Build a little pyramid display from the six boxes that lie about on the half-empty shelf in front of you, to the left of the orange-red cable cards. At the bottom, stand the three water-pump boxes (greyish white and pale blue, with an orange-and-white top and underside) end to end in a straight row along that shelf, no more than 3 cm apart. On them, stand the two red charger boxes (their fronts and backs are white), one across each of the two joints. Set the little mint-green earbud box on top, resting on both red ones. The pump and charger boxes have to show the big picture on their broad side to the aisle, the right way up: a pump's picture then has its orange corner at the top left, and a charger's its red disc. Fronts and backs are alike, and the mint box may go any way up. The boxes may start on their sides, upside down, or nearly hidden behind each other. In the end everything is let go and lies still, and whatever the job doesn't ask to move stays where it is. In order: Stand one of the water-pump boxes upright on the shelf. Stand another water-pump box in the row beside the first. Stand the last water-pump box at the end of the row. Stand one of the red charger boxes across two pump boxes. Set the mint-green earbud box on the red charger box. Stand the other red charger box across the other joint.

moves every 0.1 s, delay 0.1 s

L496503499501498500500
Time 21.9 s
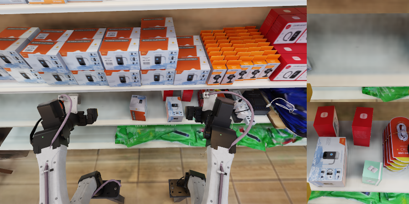C551 R555632352497553584600504501094 L419633351500556583600497502094

L492507498503496501500
L478517501504490502500
L467523503506486502500
L454537508505481501500
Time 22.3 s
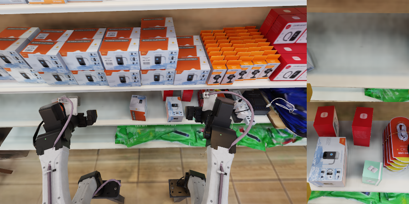C551 R555632352497553584600504501094 L415637352495553584600498507094

L447549512503478500500
L444552512503477500500
L444549511503477500500
L445548509503478499500
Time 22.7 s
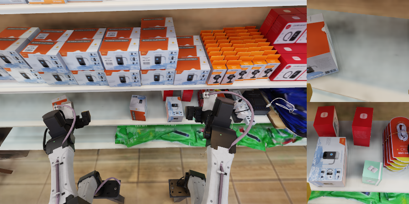C551 R555632352497553584600504501094 L398651358475546586596500528094

L447545507504478500500
L456537504504481500500
L464534501503484499500
L475518500503489500500
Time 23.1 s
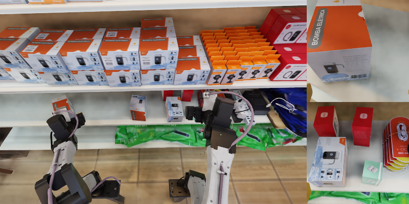C551 R555632352497553584600504501094 L382666362458541581589499546094

L482506500504492501500
L489498500503495501500
L493498499502497500500
L495500499
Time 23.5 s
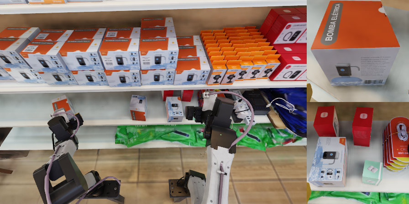C551 R555632352497553584600504501094 L378669363452538579585499552094

L496499499
L497499500
L497498500
L497498500
L498499499
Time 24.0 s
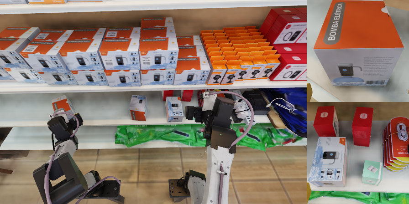C551 R555632352497553584600504501094 L377669363452538579585498553094

hold
hold
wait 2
L497501505
L494503510
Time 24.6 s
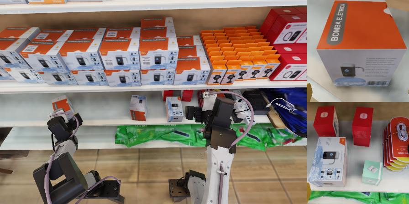C551 R555632352497553584600504501094 L376669363451537579584498553094

L493505513
L493500515
L495492513
L496487511503500502500
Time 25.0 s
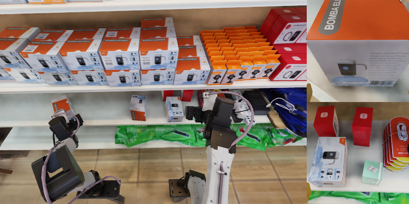C551 R555632352497553584600504501094 L375674365451540577584498554094

L497485508503500502500
L498486508503501502500
L498487508502501502500
L498487508502501502500
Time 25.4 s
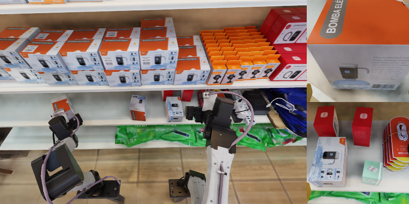C551 R555632352497554584600504501094 L374673365450540577584498555094

L499490506
L501496503
L502500502
L502501502
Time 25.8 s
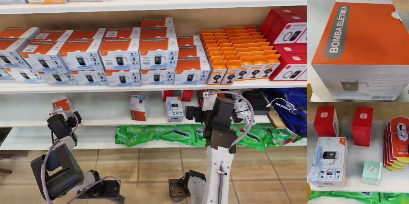C551 R555632352497554584600504501094 L373670366450537578584498555094

L502500501
hold
hold
hold
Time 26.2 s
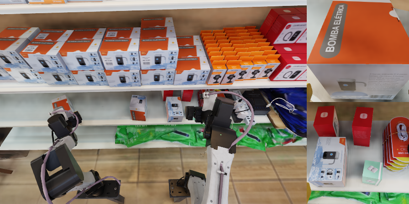C551 R555632352497554584600504501094 L374670367451538578584498554094

hold
L497502505
L495504511
L490508519
L487510523501501501500
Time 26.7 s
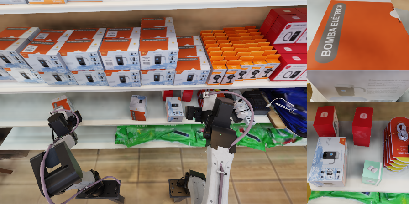C551 R555632352497554584600504501094 L373671369451538578584498554094

L488509520
L491508515
L495504508
L498500505
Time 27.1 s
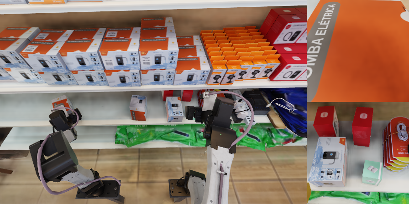C551 R555632352497554584600504501094 L369675375451538578584498554094

L500499502
hold
hold
hold
L500500501500500500460
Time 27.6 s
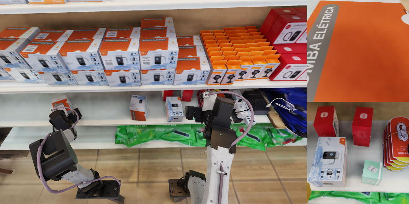C551 R555632352497554584600504501094 L369674376451537579584498554094

L500501501500500500460
L500501501500500500477
L501501501500501500483
L501501501500501500483
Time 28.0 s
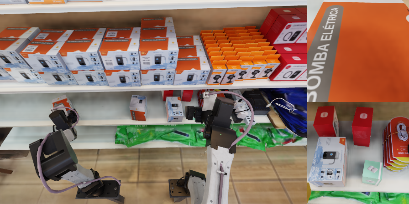C551 R555632352497554584600504501094 L368674376450537578584499554067

L501501501500500500484
L498476501504499503490
L495451502509497505490
L495447500509490504490
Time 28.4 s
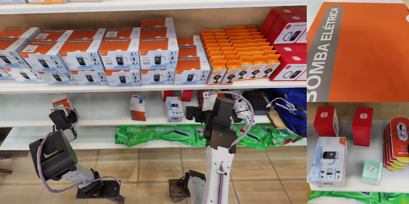C551 R555632352497554584600504501094 L368674376450538578584499554067

L495444497510484503490
L497448494511475501490
L498454490512468500490
L501467489510463498490
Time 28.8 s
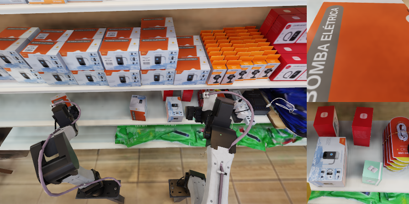C551 R555632352497554584600504501094 L371669377442539572577498563067

L503476488509460497490
L504475487511459499490
L504475487513458500490
L506477485514458502490
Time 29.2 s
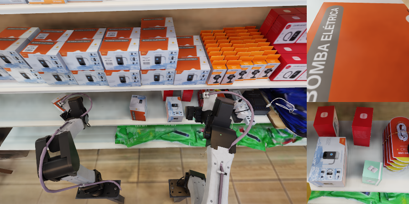C551 R555632352497554584600504501094 L378669377427545551556497583067

L507476485516459505490
L506477485517462508490
L504478486517465510490
L501479487516469511490
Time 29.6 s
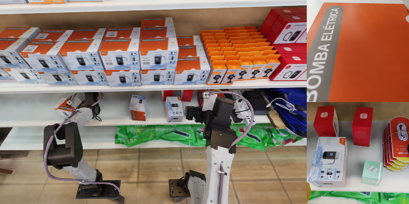C551 R555632352497554584600504501094 L385670375415547526529499596067

L500480490516472512490
L499480493514477512490
L498481495513481512490
L496486495508487510490
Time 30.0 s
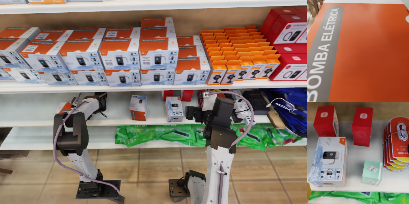C551 R555632352497554584600504501094 L389672373411545506507500600067

L496492495503492509490
L495491495502495508490
L494490495501497507490
L494489495501498507490
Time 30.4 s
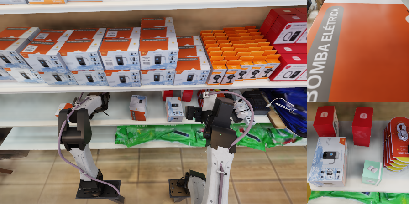C551 R555632352497554584600504501094 L389673373409542501500498600067

L494489495500498506490
L494489495500498506490
L494489495500498506490
L494489496501498506490
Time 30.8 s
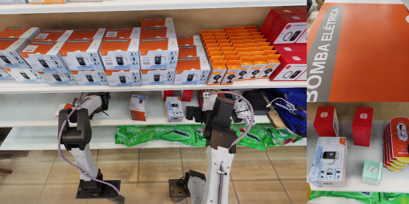C551 R555632352497554584600504501094 L389673372409542500499498600067

L494490497501499506490
L495490498501499505490
L497492498500500504490
L498495499
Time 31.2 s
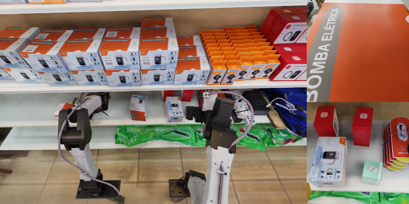C551 R555632352497554584600504501094 L389671372408539500498498600067

L499497499
L500498498
L500499498
hold
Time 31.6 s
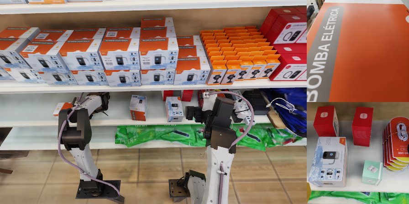C551 R555632352497554584600504501094 L388671372407537499499498600067

hold
hold
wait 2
L500498500
hold
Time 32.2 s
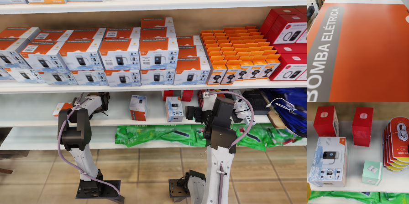C551 R555632352497554584600504501094 L388670371407537500499498600067

hold
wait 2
L499502499
L498504498499501500490
L497510496
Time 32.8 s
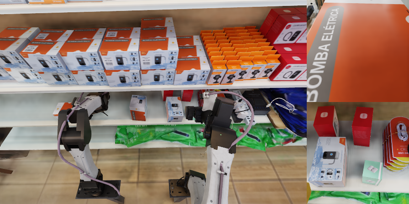C551 R555632352497554584600504501094 L388671372407537501499497600067

L496513496
L497513496
L498512497499500500490
L499509498
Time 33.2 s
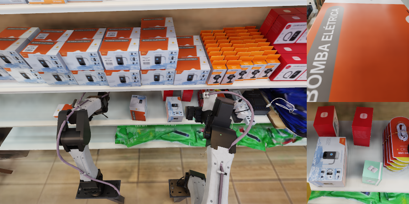C551 R555632352497554584600504501094 L388674371407537501500497600067

L499506498
L499506498
L499506498
L499506498
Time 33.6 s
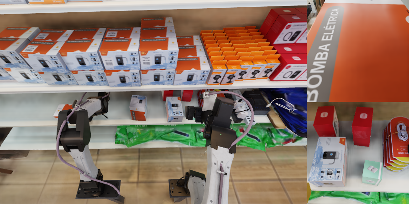C551 R555632352497554584600504501094 L388674371407536502500496600067

L499505498
L499505499498500498528
L499506499498500498528
L500505500499500498518
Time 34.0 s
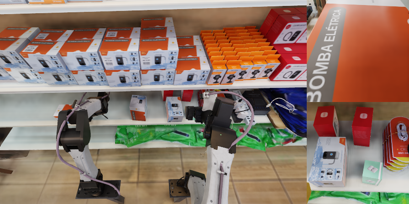C551 R555632352497554584600504501094 L387674370407536501500497600084

L503506501
L509502506503500498500
L514499510507499498500
L521499511508498497500
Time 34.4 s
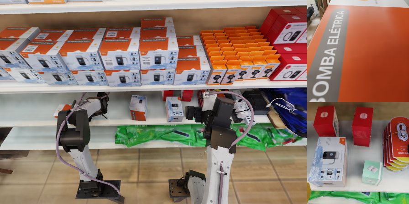C551 R555632352497554584600504501094 L387674369407536500499497600093

L529501514510499497500
L535506512507500497500
L538508510504500497500
L537505503500504497500
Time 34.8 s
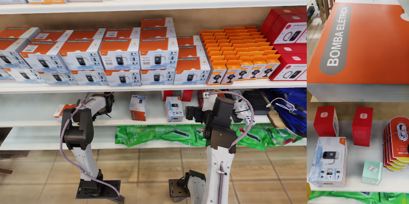C551 R555632352497554584600504501094 L394672370407535500499498600093

L534502497498508496500
L530496492496515495500
L527490488493521495500
L527479489494526494500
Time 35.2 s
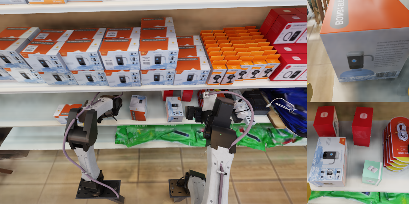C551 R555632352497554584600504501094 L404672368407537509510499600093

L529475489492530495500
L533479490492532497500
L537484491492533498500
L542491491492533500500
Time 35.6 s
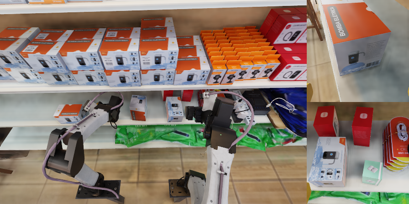C551 R555632352497554584600504501094 L412663365416539537537492593093

L546496492494533502500
L550500493495534503500
L552502492495534504500
L554503492496534505500
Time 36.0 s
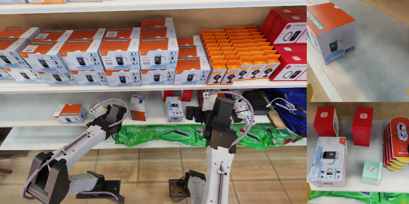C551 R555632352497554584600504501094 L425659361432536563565490575093

L556503493497534505500
L557505493497534506500
L559505493497534506500
L562505495498535507500
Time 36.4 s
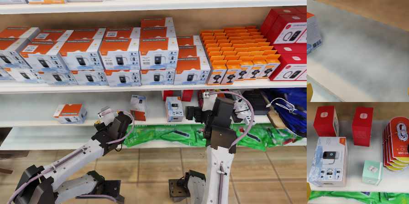C551 R555632352497554584600504501094 L442658358455532584586491550093

L565504497498536507500
L567509500497536508500
L569514503497536510500
L563514504497531509500
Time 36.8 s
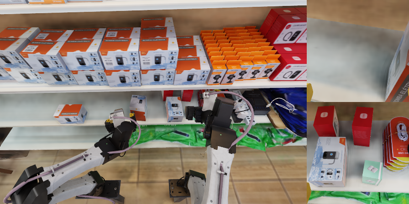C551 R555632352497554584600504501094 L460657358483526595598492520093

L556515502497528509500
L542505501499521504500
L532499500500516501500
L523500499500511500500
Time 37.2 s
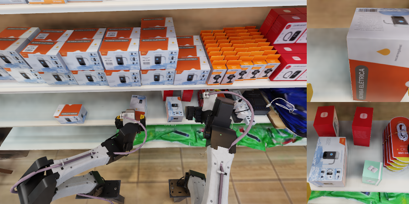C551 R555632352497554584600504501094 L472658360501524597600498499093

L519502499499509500500
L517504499498508500500
L516505499498507500500
L515504499498507500500
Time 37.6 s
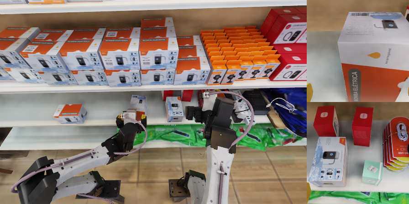C551 R555632352497554584600504501094 L474657360504523597600498497093

L515504498498507500500
L512502499499505499500
L509500499499503499500
L505499500
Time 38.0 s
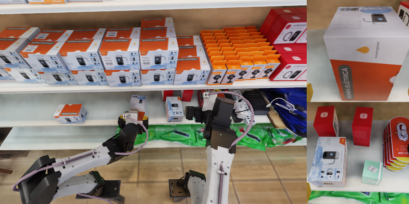C551 R555632352497554584600504501094 L477659359509525596600498491093

L502497501
L501496501
L500496501
L500496501
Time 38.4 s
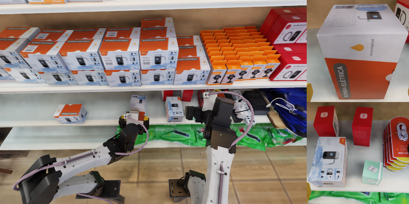C551 R555632352497554584600504501094 L477659359510525596600498490093

L500497501
L500498501
hold
hold
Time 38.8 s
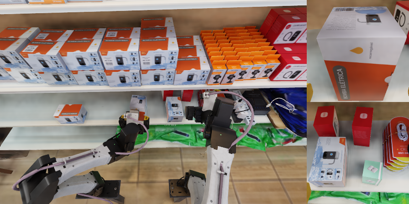C551 R555632352497554584600504501094 L478658359510525596600497491093

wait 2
L501501506501500501500
L503503513
L503504517
L501503517502500501500
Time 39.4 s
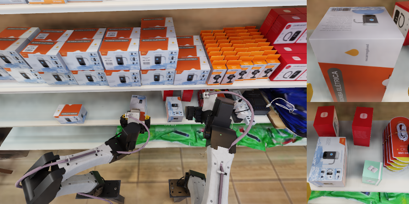C551 R555632352497554584600504501094 L479659362509525596600497491093

L499500512
L499500507
L499499504
L499498503
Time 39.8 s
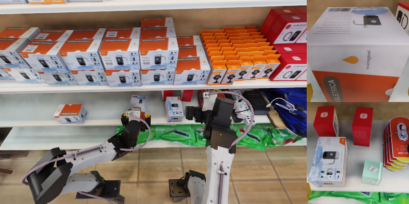C551 R555632352497554584600504501094 L479660364509524597600497492093

L498498503
L498498503
L499499502
hold
